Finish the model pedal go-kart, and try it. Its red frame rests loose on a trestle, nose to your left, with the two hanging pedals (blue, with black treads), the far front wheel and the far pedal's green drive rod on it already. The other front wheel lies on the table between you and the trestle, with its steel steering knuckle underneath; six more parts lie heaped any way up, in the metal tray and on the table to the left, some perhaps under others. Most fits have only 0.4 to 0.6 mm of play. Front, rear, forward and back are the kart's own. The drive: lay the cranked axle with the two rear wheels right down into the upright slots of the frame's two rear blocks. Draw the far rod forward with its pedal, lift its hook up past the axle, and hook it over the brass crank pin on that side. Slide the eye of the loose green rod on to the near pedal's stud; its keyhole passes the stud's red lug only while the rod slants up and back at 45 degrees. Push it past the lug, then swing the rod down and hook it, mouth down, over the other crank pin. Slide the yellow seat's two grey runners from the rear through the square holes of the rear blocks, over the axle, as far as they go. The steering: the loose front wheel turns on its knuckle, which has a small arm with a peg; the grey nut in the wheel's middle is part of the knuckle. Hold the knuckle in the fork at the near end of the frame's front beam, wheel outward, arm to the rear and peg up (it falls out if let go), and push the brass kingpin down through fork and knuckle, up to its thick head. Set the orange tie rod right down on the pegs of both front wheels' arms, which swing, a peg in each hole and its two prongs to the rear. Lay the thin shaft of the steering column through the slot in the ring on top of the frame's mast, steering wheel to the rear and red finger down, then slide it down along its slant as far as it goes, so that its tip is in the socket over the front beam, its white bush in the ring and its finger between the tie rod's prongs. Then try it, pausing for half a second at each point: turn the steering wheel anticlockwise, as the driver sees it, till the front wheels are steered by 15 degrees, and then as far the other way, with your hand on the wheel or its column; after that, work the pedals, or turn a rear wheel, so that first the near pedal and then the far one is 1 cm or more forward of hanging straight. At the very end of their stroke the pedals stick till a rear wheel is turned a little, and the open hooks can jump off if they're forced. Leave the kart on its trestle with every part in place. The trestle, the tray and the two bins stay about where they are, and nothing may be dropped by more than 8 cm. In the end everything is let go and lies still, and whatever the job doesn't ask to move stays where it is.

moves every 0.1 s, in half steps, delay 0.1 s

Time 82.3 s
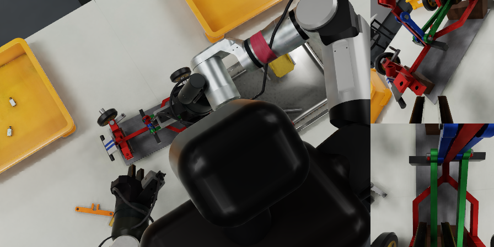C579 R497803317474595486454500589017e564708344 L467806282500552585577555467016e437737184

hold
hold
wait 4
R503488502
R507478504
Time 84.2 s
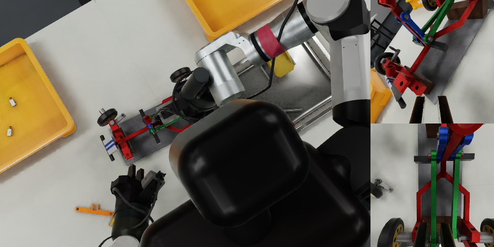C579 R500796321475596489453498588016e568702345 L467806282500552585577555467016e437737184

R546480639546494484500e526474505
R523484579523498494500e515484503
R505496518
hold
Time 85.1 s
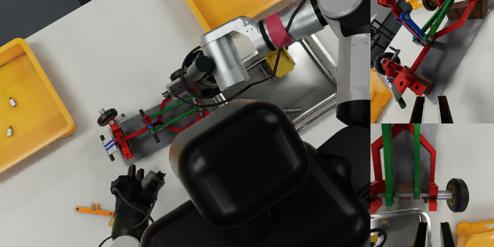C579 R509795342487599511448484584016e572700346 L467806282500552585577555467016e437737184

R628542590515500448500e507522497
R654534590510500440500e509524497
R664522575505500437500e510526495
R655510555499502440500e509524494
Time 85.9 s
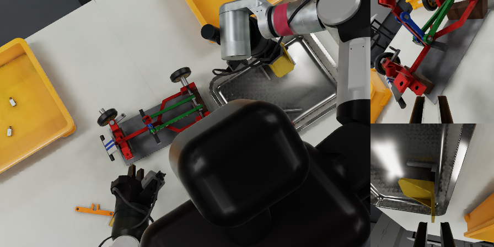C579 R556801366549586516446515583016e574707344 L467806282500552585577555467016e437737184

hold
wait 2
R506512502498500499504
R511522505
R514528504498502499500
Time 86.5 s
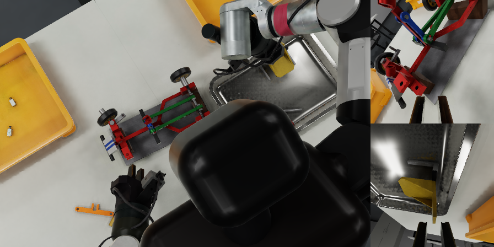C579 R557803366549586516446516583019e574708344 L467806282500552585577555467016e437737184

R514528504
R514526504
R516526505
R514522504
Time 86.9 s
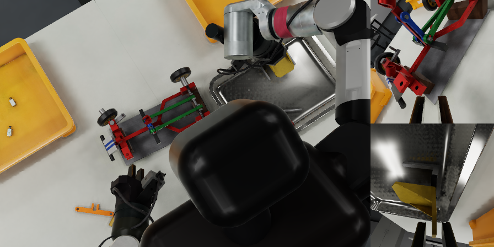C579 R560808367550586515447517583020e574711343 L467806282500552585577555467016e437737184

R509516501499500497495
R506510502498500499495
R502506501500500500482
R502502501500500500485
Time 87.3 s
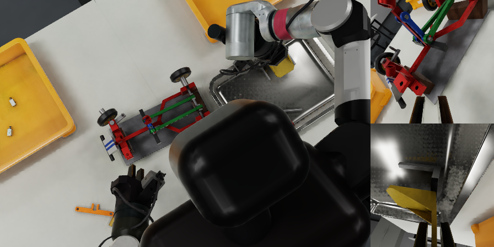C579 R561810367550585514447517583005e573712343 L467806282500552585577555467016e437737184

R502502501500500500495
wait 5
R500488500
R500476500
R499476502
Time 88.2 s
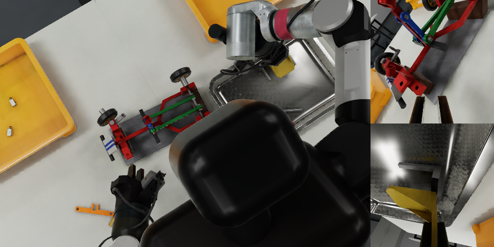C579 R562809367550585514447518583005e574711343 L467806282500552585577555467016e437737184

R496474502
R497470501
R498466503
R498466503
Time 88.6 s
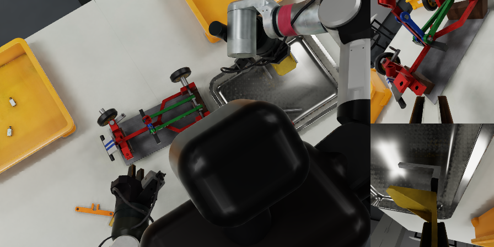C579 R562804367550585514447518583005e576708344 L467806282500552585577555467016e437737184

R498472503
R498484503
R499494502
hold
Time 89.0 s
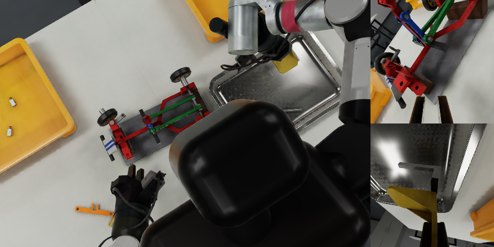C579 R562800367550585514447518583005e577706344 L467806282500552585577555467016e437737184

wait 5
R497500498500502500496e498500499
R494500491501512503496e497500501
R488502482503524507496e497500501
R480502475503534509496e496502500
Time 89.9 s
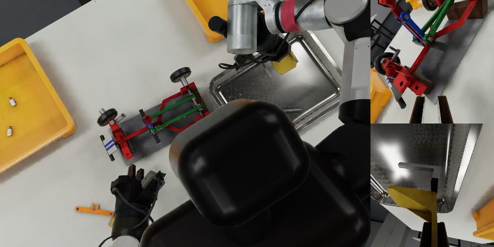C579 R560800365550586510455516588005e577705344 L467806282500552585577555467016e437737184

R470500469502544511496e493502500
R465500463502552511496e493504500
R461498458502560511496e491504499
R455496452501564510496e493502500
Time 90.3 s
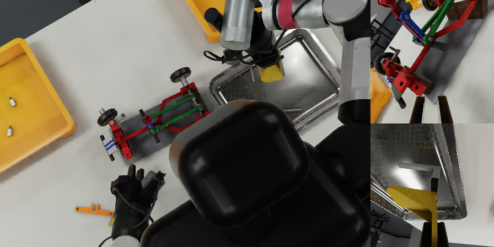C579 R554800358544590494490511599005e575706344 L467806282500552585577555467016e437737184

R451492451500568507496e491504499
R443488451498570506496e490504501
R442484450495570504496e491504499
R441482452493568500496e491504499
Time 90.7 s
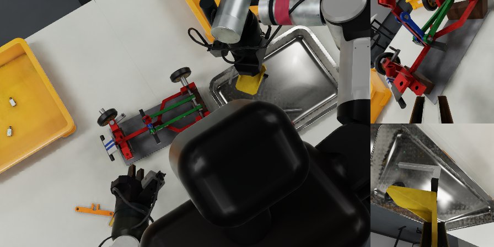C579 R543797347531591474540512591005e574706344 L467806282500552585577555467016e437737184

R441478455491564499496e491504499
R443476459489558498496e493502500
R448476466488554497496e493502500
R452478471489546495496e493504500
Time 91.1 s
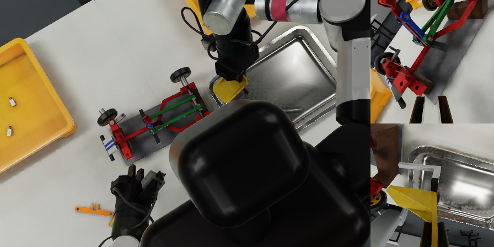C579 R533792339519589458572516567005e573706344 L467806282500552585577555467016e437737184

R459480478491536496496e496502500
R471484482492526497496e497502501
R485492490497516498496e500500500
R493498496e500500500
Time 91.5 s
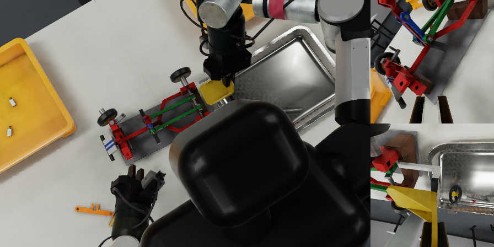C579 R525788335510585449587517546005e572707344 L467806282500552585577555467016e437737184

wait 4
R498500499
R495500497499500502496
R493500496
R493500496
